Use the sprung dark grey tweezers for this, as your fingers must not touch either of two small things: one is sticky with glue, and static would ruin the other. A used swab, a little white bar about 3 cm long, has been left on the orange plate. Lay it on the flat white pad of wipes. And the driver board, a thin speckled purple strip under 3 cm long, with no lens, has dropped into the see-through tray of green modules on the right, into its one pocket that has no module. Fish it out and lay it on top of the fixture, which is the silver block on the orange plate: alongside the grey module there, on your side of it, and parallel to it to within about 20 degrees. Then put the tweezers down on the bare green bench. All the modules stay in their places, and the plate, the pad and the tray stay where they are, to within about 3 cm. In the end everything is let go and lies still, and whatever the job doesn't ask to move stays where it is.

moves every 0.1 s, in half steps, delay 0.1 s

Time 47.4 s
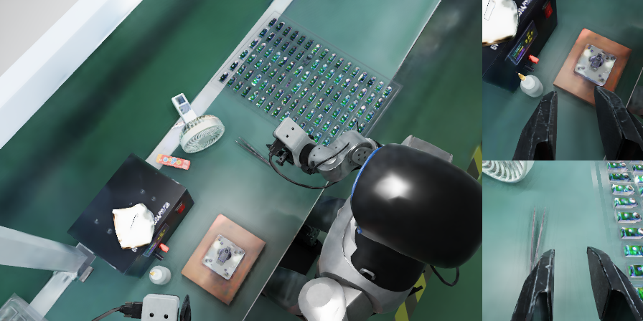C570 R514705336437559551560494580024e583691316 L476667250506572569600500492025e517628207

R478502475494502501500 L491496491
R478498480495502503500 L491494491499494503500
R479496482495502503500 L492494493499494503500
R481498481496502502500 L493496495
R481498481496502502500 L494496497
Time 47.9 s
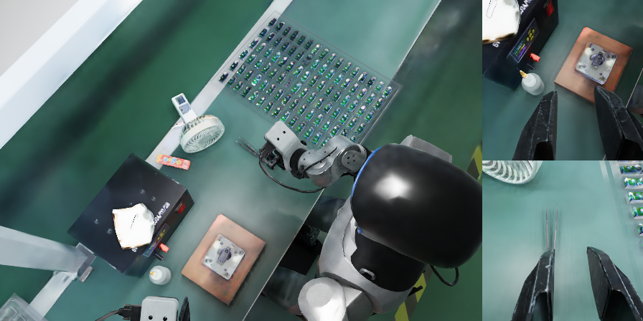C570 R511707333440562551564498577024e577692313 L475667249505572569600500492025e518628207

R482496482 L496498497e502510495
R485494485 Le502510495
R490494485 L501506497
R491492487 L505510497
R491492487498496505500 L504500503
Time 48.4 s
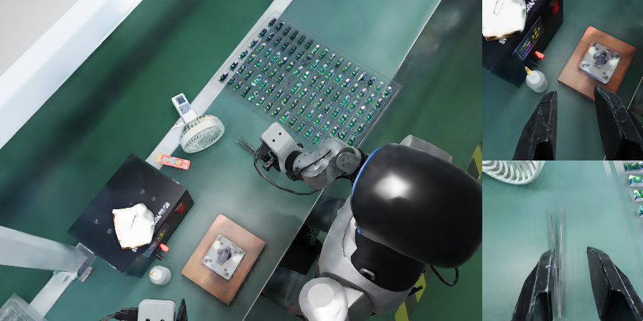C570 R510707333442563552565498576024e575693312 L474667248503573569600500495025e518628206

R491492487498496505500e495502487 L502498504
R491492487498496505500e495502487
R495494491
R497496495
R497498495
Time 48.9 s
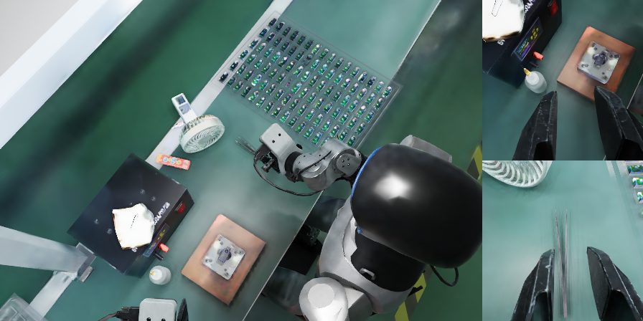C570 R509706332440562551565500576024e574693311 L475667248504573569600501494025e518628206

hold
hold
R488514504
R479526511500498500500
R481524512
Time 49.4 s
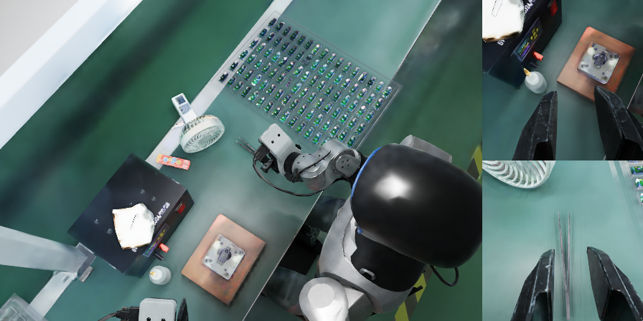C570 R507707332439561551564500577024e574693311 L475667248504573569600501494025e518629206

R481520512500498500500
R481518512
R481520512
R485518510500498500500
R490510507
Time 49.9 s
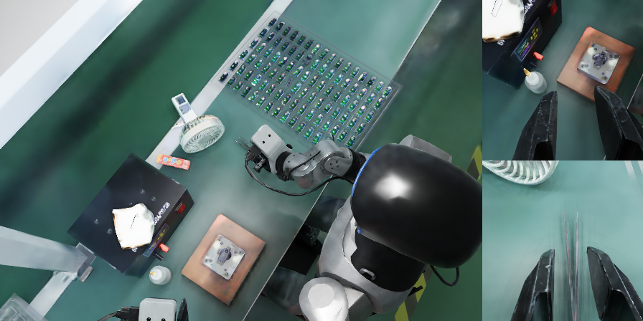C570 R504713333439562549562500578024e574692313 L475667248504573569600501494025e518629206

R493508508
R495508507
R495510507
R494508505
R497508506
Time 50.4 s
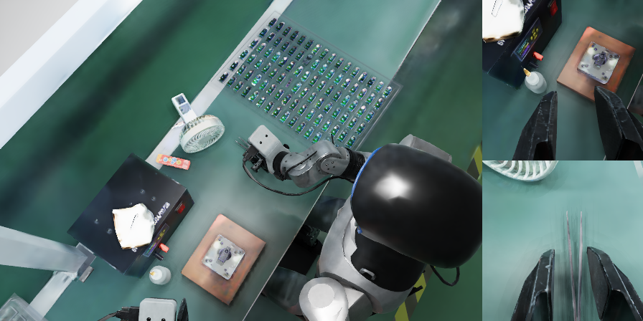C570 R502715334438562548561500579024e574692314 L475667248504573569600501494025e518629206

R498506505
R498504505
R500504504
R502504504
R502502504
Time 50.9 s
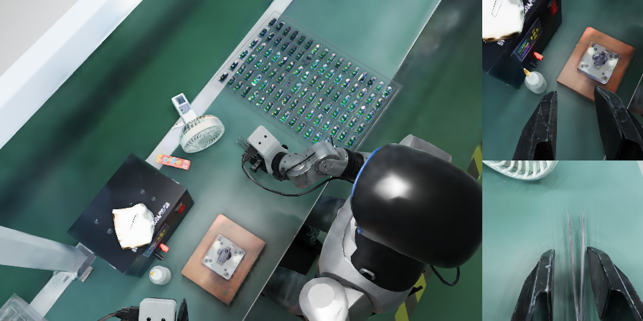C570 R502716334438562548562500579024e574692314 L475667248504573569600501494025e518629206

R502502504
R502504504
R502504504
R502502504
R502502504
R502502504
